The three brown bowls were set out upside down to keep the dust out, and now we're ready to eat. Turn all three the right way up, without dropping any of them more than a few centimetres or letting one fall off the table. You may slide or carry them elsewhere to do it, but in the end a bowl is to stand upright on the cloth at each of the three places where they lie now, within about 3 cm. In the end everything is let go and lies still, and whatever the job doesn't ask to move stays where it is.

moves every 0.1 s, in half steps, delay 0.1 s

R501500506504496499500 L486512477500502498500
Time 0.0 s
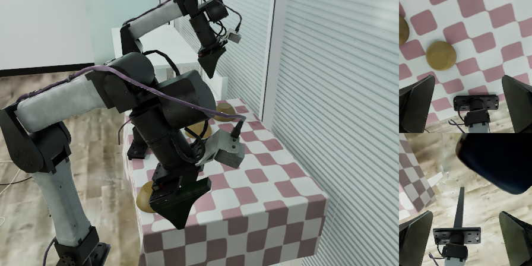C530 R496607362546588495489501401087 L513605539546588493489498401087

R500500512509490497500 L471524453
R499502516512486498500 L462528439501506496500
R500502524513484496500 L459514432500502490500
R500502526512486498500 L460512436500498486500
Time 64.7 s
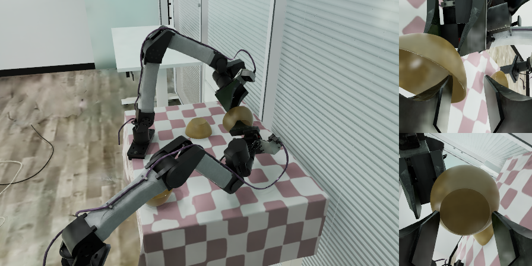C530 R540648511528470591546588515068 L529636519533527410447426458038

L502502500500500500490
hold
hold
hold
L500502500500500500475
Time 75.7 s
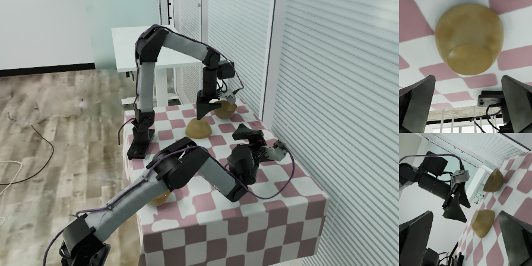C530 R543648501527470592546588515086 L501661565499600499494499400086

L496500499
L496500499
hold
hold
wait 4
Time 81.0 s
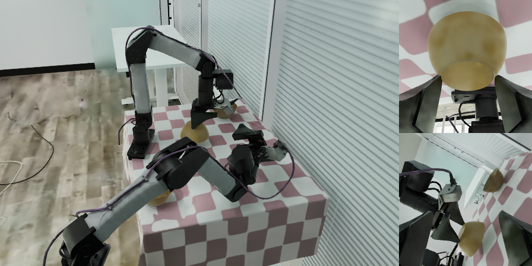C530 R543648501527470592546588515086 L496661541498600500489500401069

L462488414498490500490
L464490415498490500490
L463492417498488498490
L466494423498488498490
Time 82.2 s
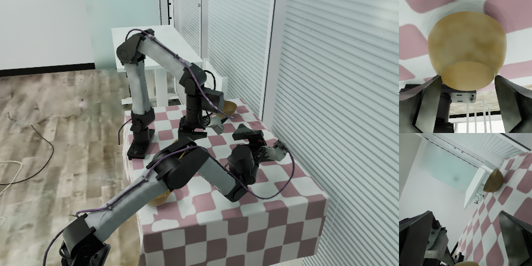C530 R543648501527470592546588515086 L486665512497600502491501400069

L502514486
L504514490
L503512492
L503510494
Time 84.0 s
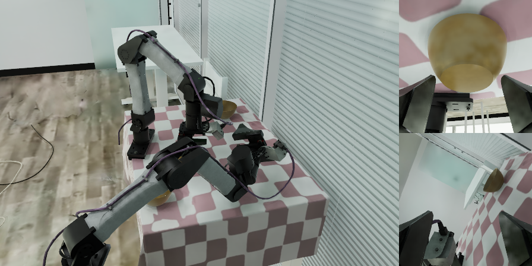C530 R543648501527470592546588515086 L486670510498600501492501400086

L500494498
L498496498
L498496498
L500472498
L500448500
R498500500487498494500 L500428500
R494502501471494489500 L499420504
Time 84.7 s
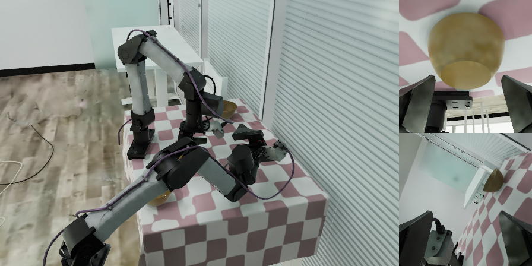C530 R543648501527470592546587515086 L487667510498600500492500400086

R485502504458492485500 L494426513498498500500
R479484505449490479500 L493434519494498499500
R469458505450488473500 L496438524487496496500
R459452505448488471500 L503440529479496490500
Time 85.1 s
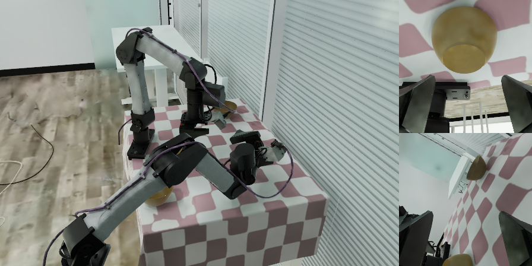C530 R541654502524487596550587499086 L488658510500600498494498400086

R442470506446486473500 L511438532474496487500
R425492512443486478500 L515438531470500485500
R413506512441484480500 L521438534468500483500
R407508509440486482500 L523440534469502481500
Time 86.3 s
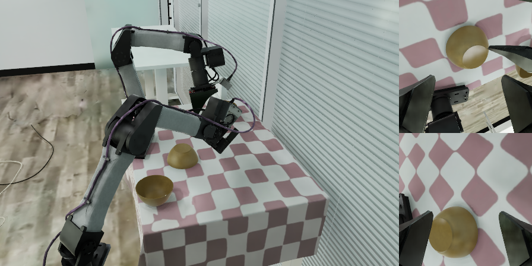C530 R509656510514549586576551459086 L498641527521591464502463407086

R451460492469496481500 L521468520476504486500
R445458491467496480500 L521468520476504484500
R446462485461496479500 L521466518472506483500
R445464487453496476500 L527464523469502481500
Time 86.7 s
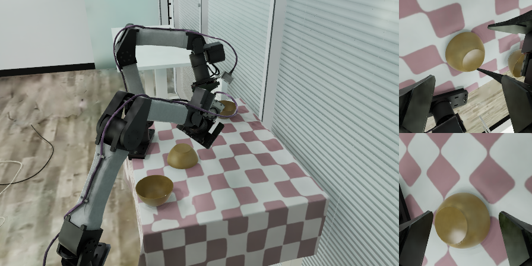C530 R498658512514562577581537455086 L502638532526586455501453412086

R445468487452496474500 L524464524467500480500
R457488481460496483500 L514470511475504482500
R467520468454498486500 L513470504473504481500
R478542462449500489500 L512470502473502481500
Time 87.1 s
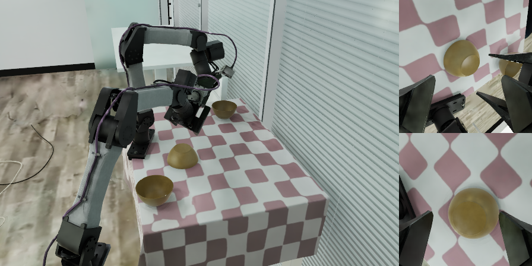C530 R488651516520570568587519455086 L505636537532578446500443418086

R486542463451502490500 L511472506475500482500
R486536463461502493500 L510474504477500482500
R481528466470500497500 L508476499476500484500
R489524470478500498500 L507478497476500484500
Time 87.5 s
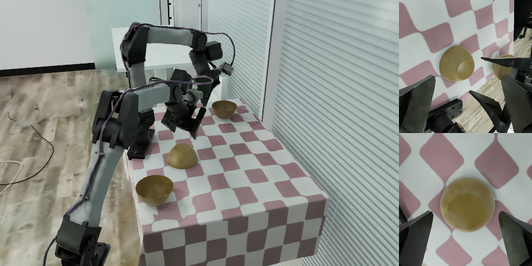C530 R486656515524579556588506453086 L506634538537570439498435424086

R494522475482500499500 L505482497476498486500
R493520479486500500500 L501484496476498488500
R491522480486500500500 L499486494478498488500
R489520482486500500500 L497490493481500493500
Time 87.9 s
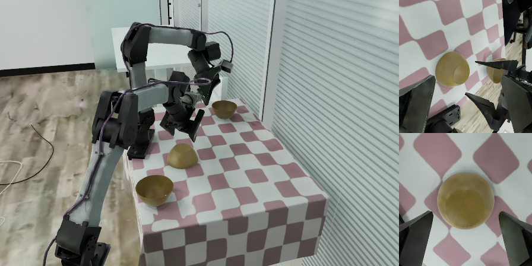C530 R486658514525581553588503453086 L508633539542563435495430429086

R491520480488500502500 L497492493485500495500
R493520481488500502500 L497492493488500496500
R495518479488500502500 L495494495490500498500
R495518479488500502500 L495494495490500498500
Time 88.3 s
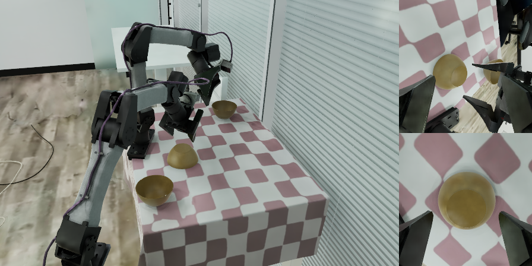C530 R485658514526581552588502453086 L508632539544560432493427432086

R495518479488500502500 L495494495492500499500
R495516481489500502500 L495498495
R494512485491500503500 L497498495
R498504489
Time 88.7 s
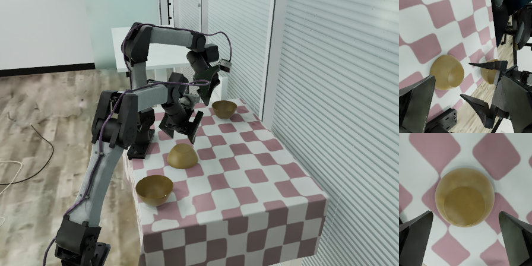C530 R485660513526583549588501453086 L507632538544557430492425434086

R499502494
hold
hold
R502498502
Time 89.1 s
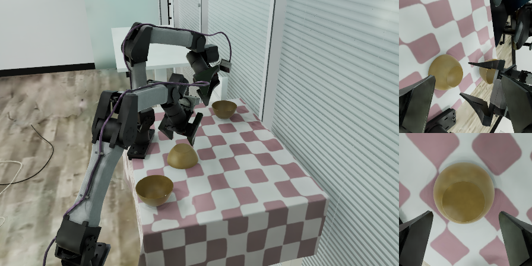C530 R484661511525585547588500453086 L507632538544556430492425435086

R502498502
R502496502
R502498502
R502496502
R501496504
R502498502
R502498502
R502496502
R502498502
R502496502
R502498502
R502498502
R501510506
R501522508
R501530508
R501536508
R501536508
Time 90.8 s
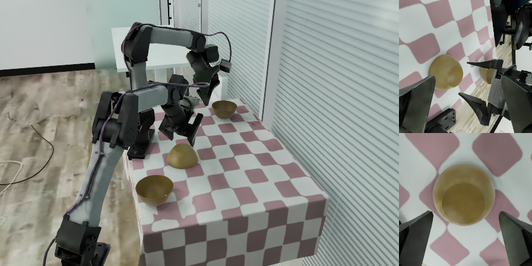C530 R485662512525584547588500453086 L507632538544556430492425435086

R500532510
R500530510
R499528508
R499528508
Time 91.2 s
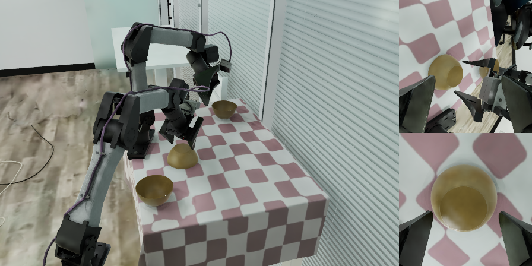C530 R485666512525584547588500453086 L507632538544556430492425435086

R499522506
R499518506
R497514504
R497512504
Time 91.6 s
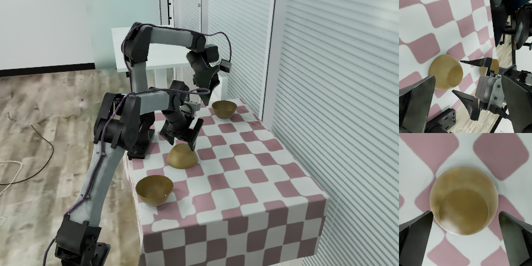C530 R485667513525584548588500453086 L507632538544556430492425435086

R497514504
R497512504
R498512502
R496508501
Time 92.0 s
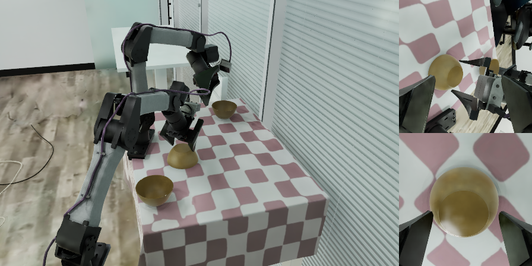C530 R485668513525584548588500453086 L507632538544556430492425435086

R496504501
hold
hold
hold
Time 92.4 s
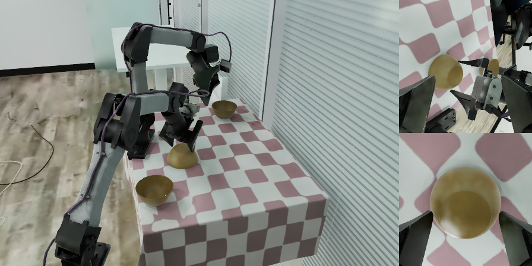C530 R485669513525584548588500453086 L507632538544556430492425435086

hold
hold
R502500498500500500460
R500500498500500500460
R500500498500500500460
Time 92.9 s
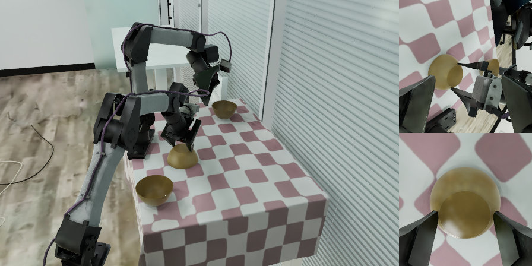C530 R485669513526584548588500453071 L507632538544556430492425435086

R498502498500500500460
R498502498500500500460
R498504498500500502460
R499496496
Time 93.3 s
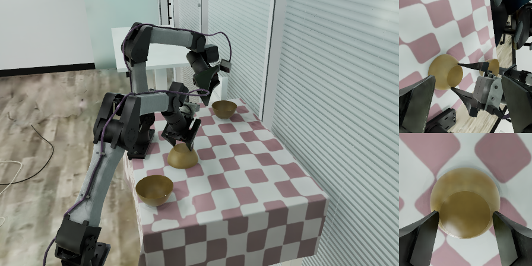C530 R485669513526584548588500453070 L507632538544556430492425435086

R499492496
R499480496
R499470496
R499452496
R499438496500500502460
R500426498509500508460 L502498502498500498500
R503426496516500513460 L502496502494498497500
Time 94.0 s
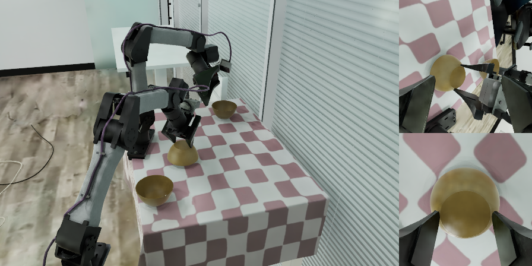C530 R485664514526583549588500453069 L507632538544556430492425435086

R505434493527502521490 L502496502492498497500
R511426496540502527490 L502494502489498494500
R526414502552504529490 L502492500487498494500
R537394520564504527490 L502490500485500493500
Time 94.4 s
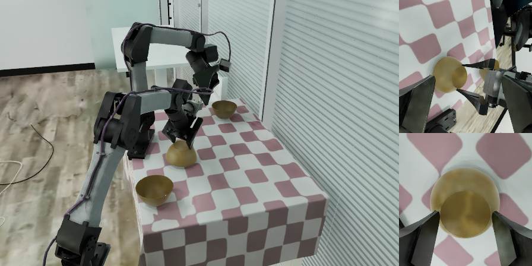C530 R485665512519583552586511451069 L507631539545556431493425435086

R545382536571502524490 L500490500483500493500
R544382542573500524490 L500490498481500495500
R552384543573498524490 L500488500481500495500
R556388542573498524490 L502486498481500495500
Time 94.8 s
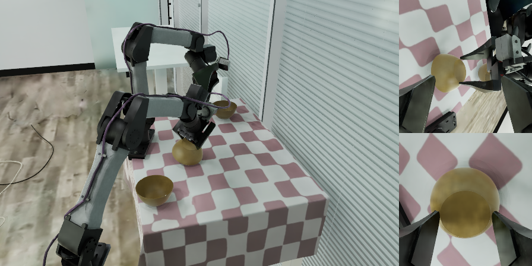C530 R494662512512572569580534450068 L507631541548552429491423437086

R562390539573496524490 L502484500481500495500
R563404537571496524490 L504482501481498493500
R563424535567494525490 L504482501481498493500
R561450533562494527490 L506482499481498493500
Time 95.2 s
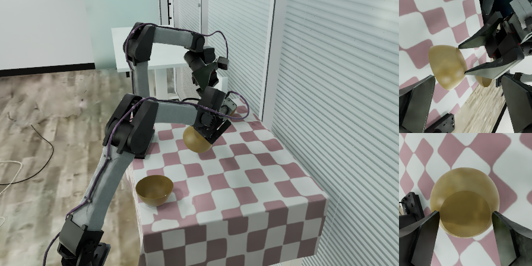C530 R506652516509549586572557460068 L507630541550547427489420441086

R558462530560492528490 L507482497481500495500
R560450528562494527490 L509482497481498495500
R558430526567494523490 L509484497481498495500
R559412524570494518490 L509484495481498495500
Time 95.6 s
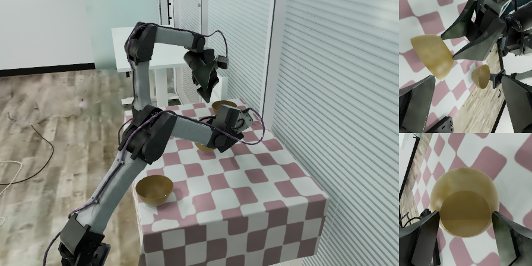C530 R516658519506531595558576471068 L508629542551543425488418444086

R551406521570496516490 L509488493481498495500
R544408516568496516490 L512488492481498495500
R531412509566496515490 L512490490481498495500
R526418504566496515490 L512494488481496495500
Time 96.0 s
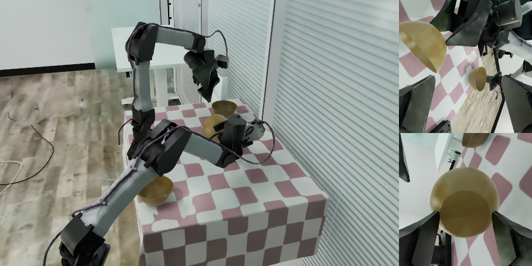C530 R525656522508506600545589492068 L509627542553538424486416448086

R517420497564498515490 L517502481482498497500
R515420492564500517490 L520508477484498497500
R512422488549500508490 L529512462488498498500
R510422489536500500490 L532510455490498496500
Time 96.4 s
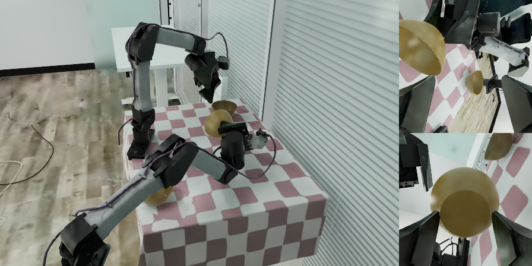C530 R527656524509483598533594513068 L511629540554535423486414451086

R506424489525500494490 L531504459493498495500
R508430491520502491490 L532496467493498493500
R507442493516502490490 L531498475493498493500
R509450493512502490490 L525500474493500495500
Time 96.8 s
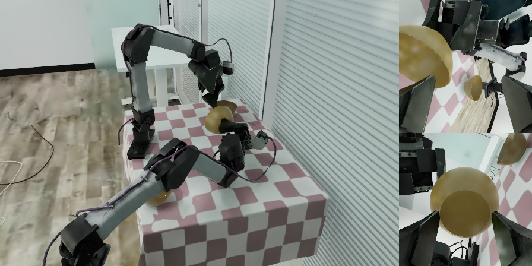C530 R527652523509475596530593521068 L515631534554534423487413452086

R507456493510502491490 L520498475495500495500
R507472495505502495490 L515496480495500493500
R507486495 L514498480497500493500
R507488497 L514500480497502493500
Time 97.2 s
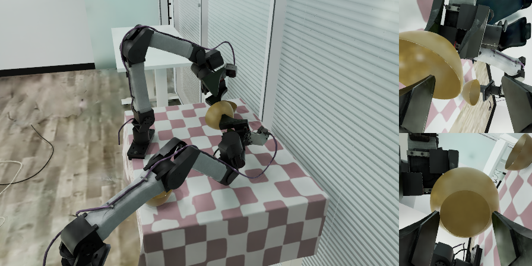C530 R527648523509470595533591525068 L517632532555533423488412454086

R505488497 L512500478499502496500
R502488498 L509500481
R500490500 L506500489
R500490502 L503502492
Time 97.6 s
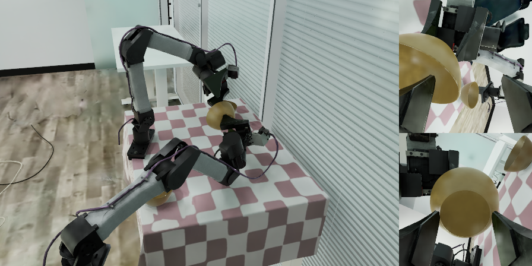C530 R528648522509470595533591525068 L519632529555532423488412455086

R498490502 L501502494
R500490502 L499504494
R500490502 L499504494
R500490502 L497504493
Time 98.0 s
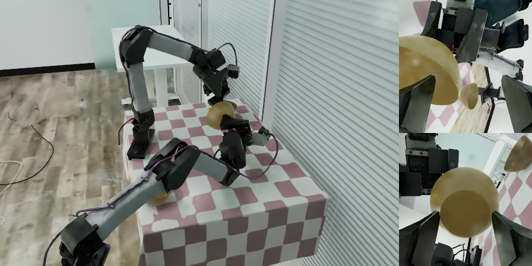C530 R528648522509470595533591525068 L519631529555532423488412455086

R500490502 L499502494
R500490502 L499500496
R500490502
R500492502
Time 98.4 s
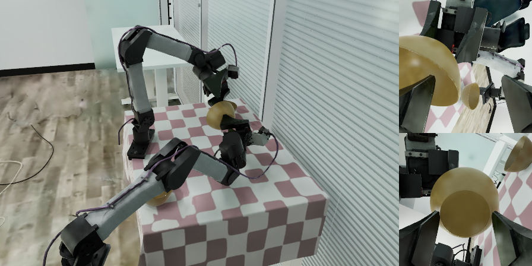C530 R528647522509470595533591525068 L519632528555532423486412454086

R500494502
R500494502
hold
hold
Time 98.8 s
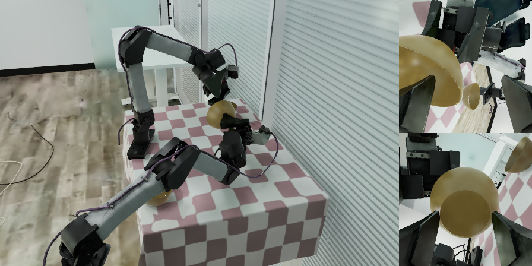C530 R528646522509470595533591525068 L519632528555532423486412454086

hold
hold
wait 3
L497506504500502500483
L495512507500504500483
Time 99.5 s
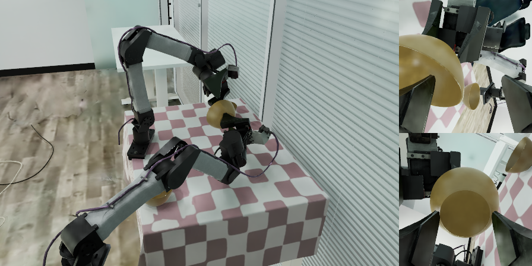C530 R528646522509470595533591525068 L519632528555532423486412454083

L495512507500504500475
L497510508500502502485
L499508506497502504491
L501506506
